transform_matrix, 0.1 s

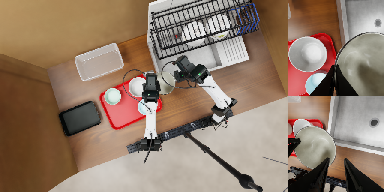R 370 -62 252, 18 16 -97, 8 -99 -15, 32. L 376 98 188, 32 -20 -93, -20 -97 14, 5. Camera 267 185 1306, 5 -1 -100, -34 -94 -1
right matrix: 0.981 0.078 0.177 0.370 0.049 -0.985 0.162 -0.062 0.187 -0.151 -0.971 0.252; gripper: 0.032
left matrix: 0.928 -0.197 0.315 0.376 -0.138 -0.970 -0.198 0.098 0.345 0.140 -0.928 0.188; gripper: 0.005

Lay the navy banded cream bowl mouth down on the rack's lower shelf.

right matrix: 0.982 0.079 0.174 0.369 0.050 -0.985 0.165 -0.062 0.185 -0.154 -0.971 0.253; gripper: 0.034
left matrix: 0.914 -0.197 0.356 0.382 -0.121 -0.966 -0.227 0.093 0.388 0.164 -0.907 0.208; gripper: 0.000
